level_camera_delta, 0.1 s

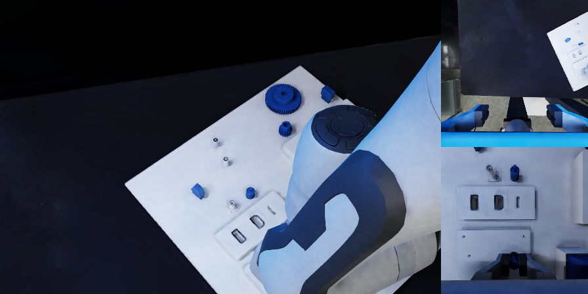R 124 717 313, 0 100 0, 77 0 64, 12. L -269 443 133, 1 100 -4, 97 0 23, 78. Camera 750, 0 83 56, 100 0 0

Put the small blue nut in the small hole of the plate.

R500501500501500500511
